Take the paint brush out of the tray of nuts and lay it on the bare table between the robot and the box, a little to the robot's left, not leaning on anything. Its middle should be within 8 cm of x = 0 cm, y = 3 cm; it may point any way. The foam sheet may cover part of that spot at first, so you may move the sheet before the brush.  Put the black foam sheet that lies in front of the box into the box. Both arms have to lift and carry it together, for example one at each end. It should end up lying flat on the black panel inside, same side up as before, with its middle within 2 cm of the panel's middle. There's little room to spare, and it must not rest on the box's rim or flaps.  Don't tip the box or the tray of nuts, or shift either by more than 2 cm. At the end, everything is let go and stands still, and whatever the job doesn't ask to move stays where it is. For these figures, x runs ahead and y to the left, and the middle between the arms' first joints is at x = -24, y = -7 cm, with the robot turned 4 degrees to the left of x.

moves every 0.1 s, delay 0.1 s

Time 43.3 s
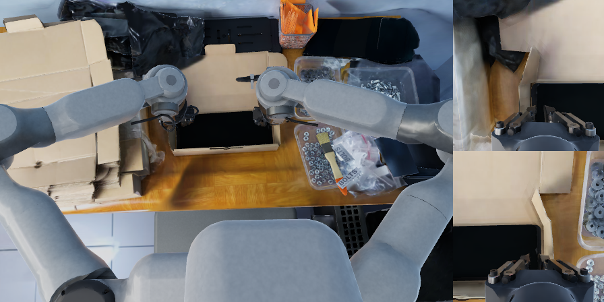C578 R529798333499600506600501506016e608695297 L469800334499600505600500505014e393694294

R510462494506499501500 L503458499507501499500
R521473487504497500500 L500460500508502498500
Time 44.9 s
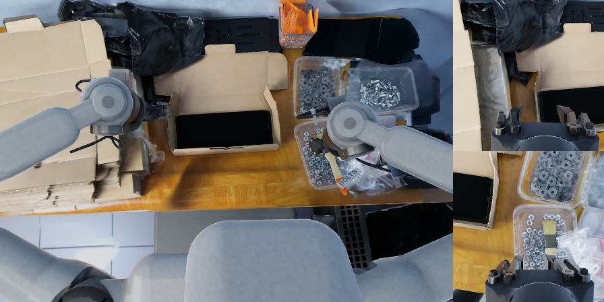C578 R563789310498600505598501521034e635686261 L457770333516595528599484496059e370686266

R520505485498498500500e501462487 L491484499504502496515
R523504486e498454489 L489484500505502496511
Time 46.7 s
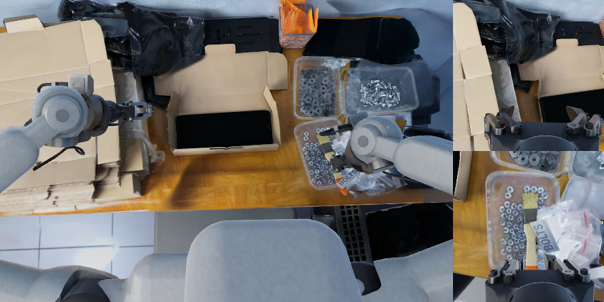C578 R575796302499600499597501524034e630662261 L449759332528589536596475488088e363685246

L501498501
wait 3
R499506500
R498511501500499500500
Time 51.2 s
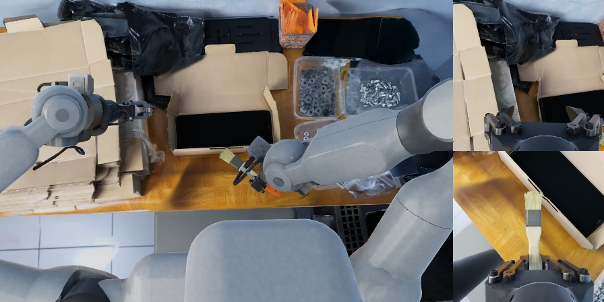C578 R518791295485599506558504582019e583643295 L449759333528589536596474488088e363685246

R463504495502487503490
R465503494502488503490e482515515
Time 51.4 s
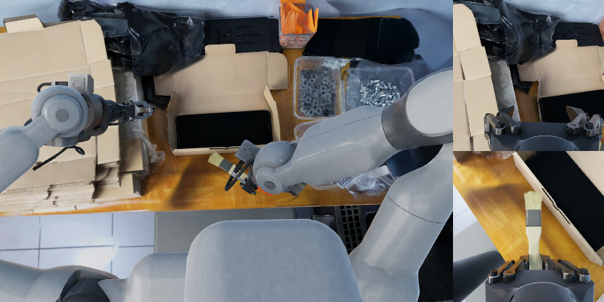C578 R511792294483598506550503586019e579645298 L449759333528589536596474488088e363685246

R466506494502488502490e484520517
R464509494502487502490
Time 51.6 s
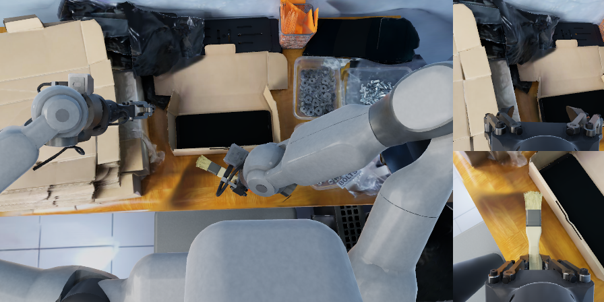C578 R504793294481598506543503590019e575648301 L449759333528589536596474488088e363685246

R469509495502489502490
R474516496501492501490e485528517
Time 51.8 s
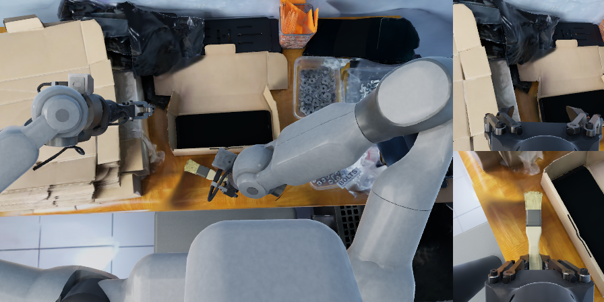C578 R498794293480598506536502593019e571652304 L449759333528589536596474488088e363685246

R475522497501493501490e489536518
R478521496500495502490
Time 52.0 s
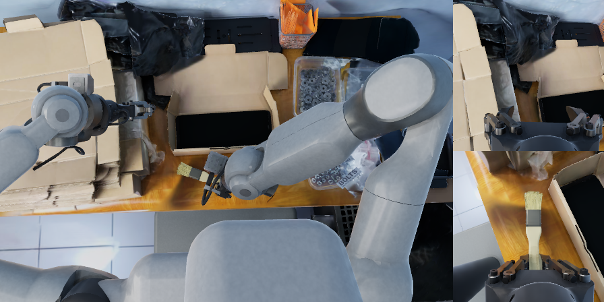C578 R494798294479598506531501595019e569657307 L449759333528589536596474488088e363685246

R484519496500496501490
R488517498
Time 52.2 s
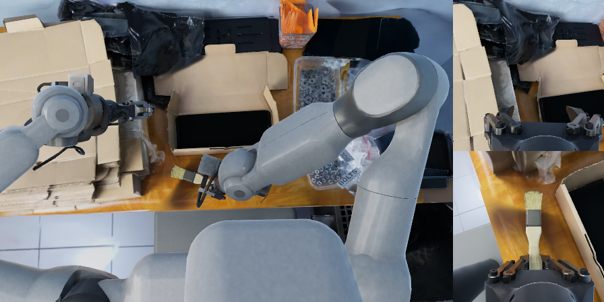C578 R491802293478597506528501596019e566662310 L449759333528589536596474488088e363685246

R490515498500498500490e501528508
R492513499e506528507
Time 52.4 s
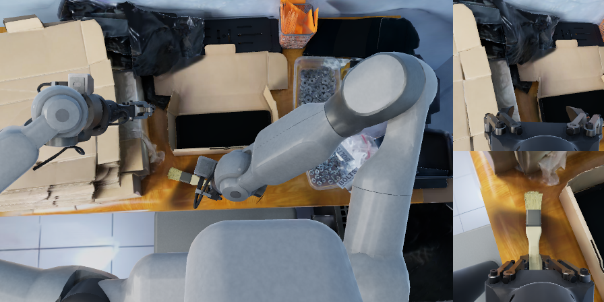C578 R489805293479598506526500596019e565666311 L449759333528589536596474488088e363685246

R492510498499500502490
R495506499
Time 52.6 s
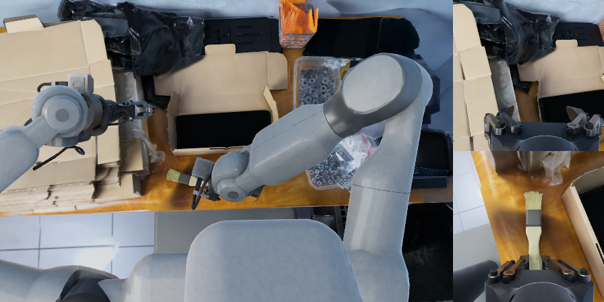C578 R488807293478597505526501597019e566670312 L449759333528589536596474488088e363685246

R497505500
R497505500
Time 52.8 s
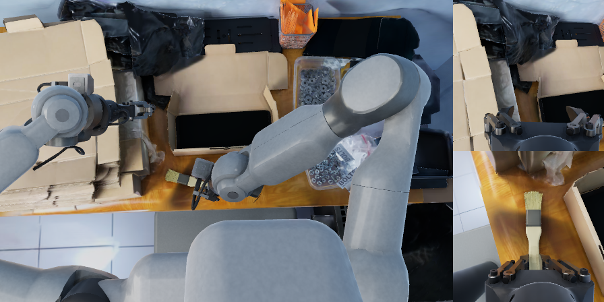C578 R487808293477597505526501596019e566672313 L449759333528589536596474488088e363685246

R498506499e504514502
R498506499e505515502
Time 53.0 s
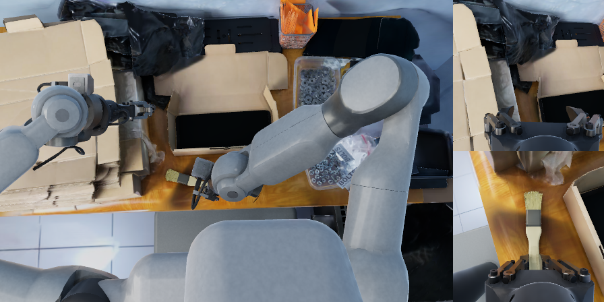C578 R487809293478597505526501597019e566673313 L449759333528589536596474488088e363685246

R497506500
R497504501
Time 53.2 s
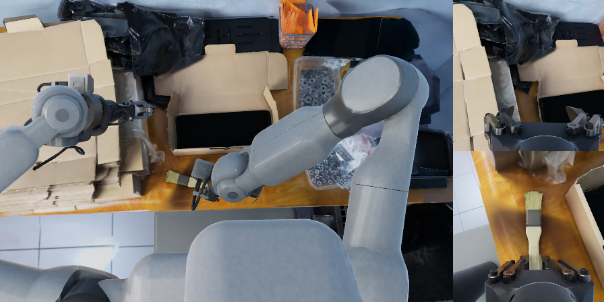C578 R487811293477597505526501597019e567675313 L449759333528589536596474488088e363685246

R498502500
hold
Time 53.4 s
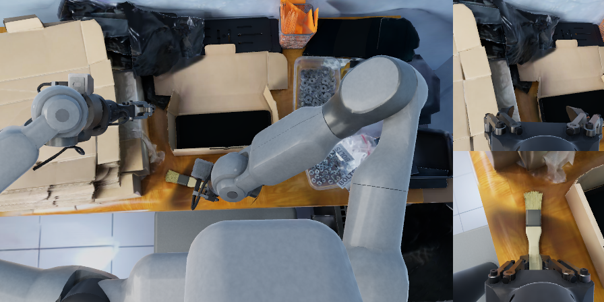C578 R487811293477597505526501596019e567676313 L449759333528589536596474488088e363685246

hold
hold
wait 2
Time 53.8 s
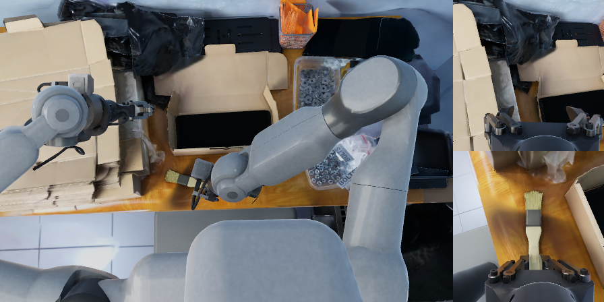C578 R487811293477597505526501596019e567676313 L449759333528589536596474488088e363685246

hold
R499498500500499500514
R499496500500499500511
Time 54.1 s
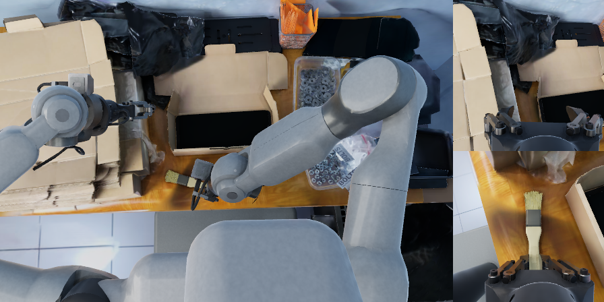C578 R487811293477597505526501597019e567676313 L449759333528589536596474488088e363685246

R500482500500499500513
R500468500500500500506
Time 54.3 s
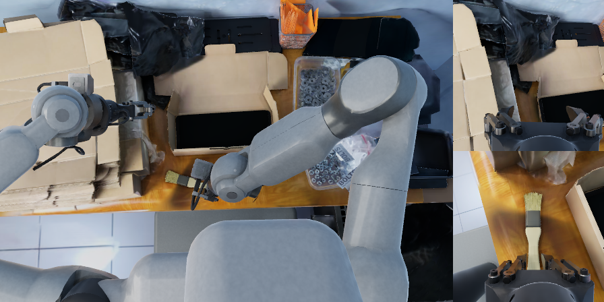C578 R487809292478597505525501597029e567674313 L449759333528589536596474488088e363685246

R506459504501500501526
R513457507501500501524
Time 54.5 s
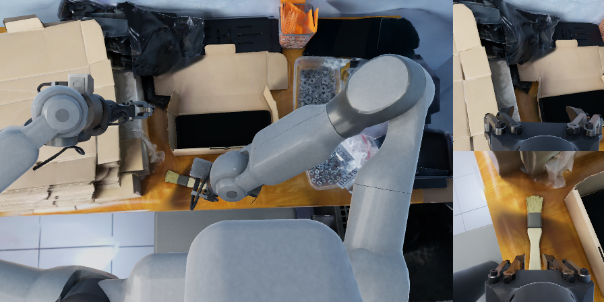C578 R488801292477597505525501597038e571669311 L449759333528589536596474488088e363685246

R525457509500501500539
R531456512501501500527e536448468
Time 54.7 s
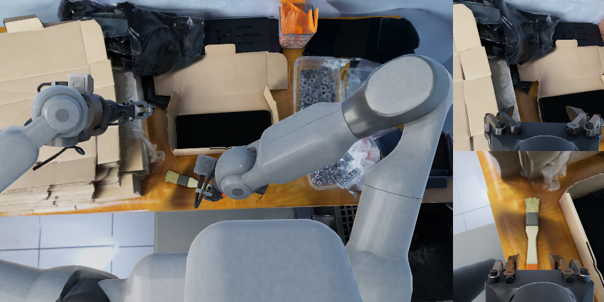C578 R492794293478597504525502597061e577661307 L449759333528589536596474488088e363685246

R535456513501501501529e537444460
R537456515502501500517
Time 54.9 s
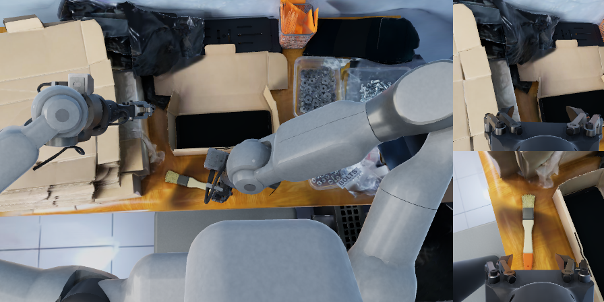C578 R499785294477597503524502597080e584652300 L449759333528589536596474488088e363685246

R524473511502501500510
R507489506e510489487
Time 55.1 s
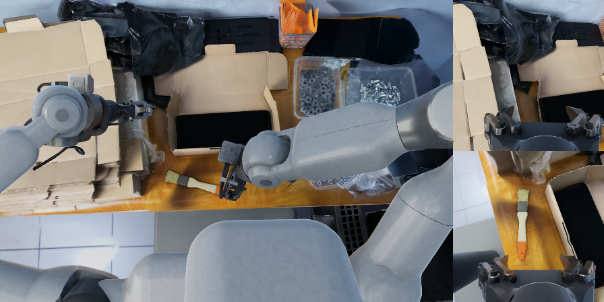C578 R504779297477597506525500597089e589646294 L449759333528589536596474488088e363685246

R502498500e499494496
hold
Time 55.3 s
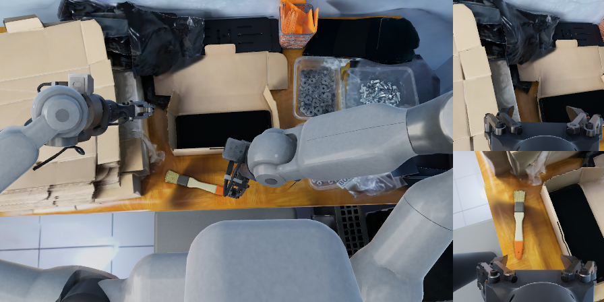C578 R504779297477597506525500597089e590645293 L449759333528589536596474488088e363685246

hold
hold
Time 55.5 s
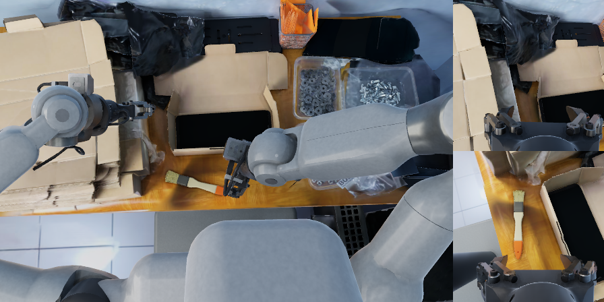C578 R504778297477597506525500597089e590644293 L449759333528589536596474488088e363685246

hold
hold
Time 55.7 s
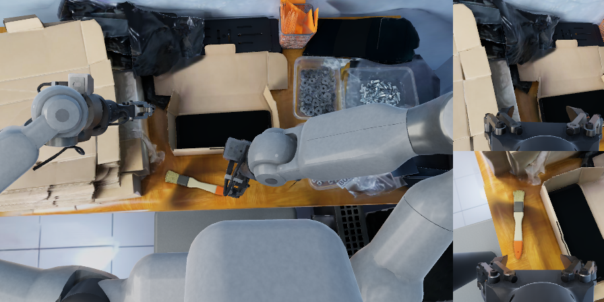C578 R505778297477597506525500597089e590644293 L449759333528589536596474488088e363685246

hold
hold
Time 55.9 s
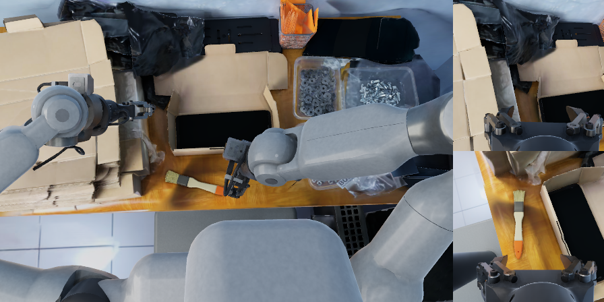C578 R505778297477597505525501597089e590644293 L449759333528589536596474488088e363685246

hold
hold
